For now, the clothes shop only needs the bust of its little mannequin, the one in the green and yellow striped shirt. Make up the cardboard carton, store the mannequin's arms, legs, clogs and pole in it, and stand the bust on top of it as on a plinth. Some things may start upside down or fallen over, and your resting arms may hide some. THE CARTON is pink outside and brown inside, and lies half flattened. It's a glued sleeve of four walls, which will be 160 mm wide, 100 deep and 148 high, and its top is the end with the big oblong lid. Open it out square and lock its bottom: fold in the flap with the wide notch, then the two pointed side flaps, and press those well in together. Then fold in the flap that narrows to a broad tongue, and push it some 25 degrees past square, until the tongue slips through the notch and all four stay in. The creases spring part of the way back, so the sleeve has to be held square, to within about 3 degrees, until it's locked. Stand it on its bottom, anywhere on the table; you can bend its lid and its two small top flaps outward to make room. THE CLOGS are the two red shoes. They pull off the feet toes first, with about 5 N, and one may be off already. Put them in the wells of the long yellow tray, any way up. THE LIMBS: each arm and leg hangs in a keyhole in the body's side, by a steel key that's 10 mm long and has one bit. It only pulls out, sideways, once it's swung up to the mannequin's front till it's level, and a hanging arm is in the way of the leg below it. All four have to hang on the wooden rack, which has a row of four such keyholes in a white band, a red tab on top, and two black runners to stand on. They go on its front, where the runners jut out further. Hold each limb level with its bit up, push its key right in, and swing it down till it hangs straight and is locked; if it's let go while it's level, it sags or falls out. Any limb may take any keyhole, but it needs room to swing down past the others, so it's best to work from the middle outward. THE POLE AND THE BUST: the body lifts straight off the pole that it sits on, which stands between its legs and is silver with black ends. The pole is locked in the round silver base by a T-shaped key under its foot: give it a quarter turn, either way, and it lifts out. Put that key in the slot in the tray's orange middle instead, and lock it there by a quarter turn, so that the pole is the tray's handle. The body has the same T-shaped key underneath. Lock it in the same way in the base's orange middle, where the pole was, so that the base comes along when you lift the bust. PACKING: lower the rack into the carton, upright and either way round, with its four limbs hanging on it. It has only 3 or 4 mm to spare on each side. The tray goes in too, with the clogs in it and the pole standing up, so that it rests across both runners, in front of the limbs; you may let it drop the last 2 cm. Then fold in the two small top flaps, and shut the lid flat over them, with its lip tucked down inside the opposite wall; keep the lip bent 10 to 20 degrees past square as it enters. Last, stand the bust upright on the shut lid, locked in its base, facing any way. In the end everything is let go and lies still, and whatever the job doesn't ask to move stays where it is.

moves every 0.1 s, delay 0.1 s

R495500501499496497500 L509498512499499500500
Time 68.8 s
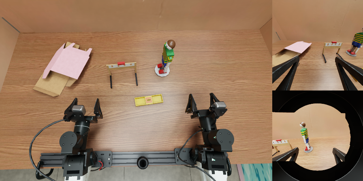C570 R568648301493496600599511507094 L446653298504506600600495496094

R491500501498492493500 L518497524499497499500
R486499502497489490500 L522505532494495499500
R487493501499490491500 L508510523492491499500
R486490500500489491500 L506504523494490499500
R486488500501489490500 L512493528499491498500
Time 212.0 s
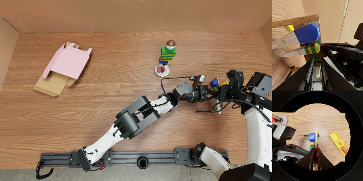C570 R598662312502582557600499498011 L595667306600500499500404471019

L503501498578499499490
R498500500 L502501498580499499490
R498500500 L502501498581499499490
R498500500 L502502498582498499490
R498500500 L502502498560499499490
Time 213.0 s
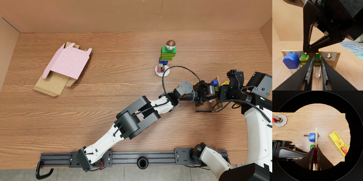C570 R598662312502582557600499498011 L596667305600500498498498400019

R497500500 L501502499
R497500500
R497500500 L501502500
R497500500500499501528 L501502500500499500514
R497500500500499501528 L501501500500499500512
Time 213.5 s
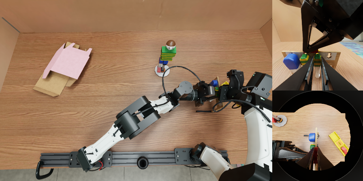C570 R598662312502582557600499498019 L596667305600500499499500400023

R498500500500499501519 L501501499500500500508
L498498502
L497497504
L498498503
L498498502
L499498502
L499498501
L499498501
R502489501503500499500 L493489501500501498500
R503478500505500498500 L486481500501501497500
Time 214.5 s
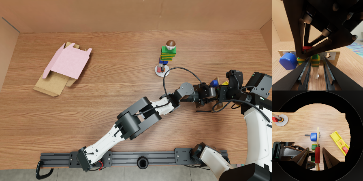C570 R597662312500582557600500499038 L597668304600501499499500400031

R502475499505499498500 L482482500501501497500
R503471500506499497500 L479484501
R505468499507499496500 L476483500
R505467495506500496500 L472485498
R505468494506500496500 L465490495500502500511
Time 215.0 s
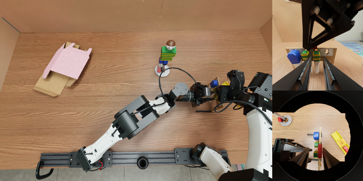C570 R595658309497582557600503500038 L590667305600498499499502400031

R505468496506500496500 L459494492500502501511
R504471497506500496500 L459496491500502502505
R493477505509498497529 L458496494
R483481512511497499529 L456496498502502501500
R475486515512497501513 L454497501502501502500
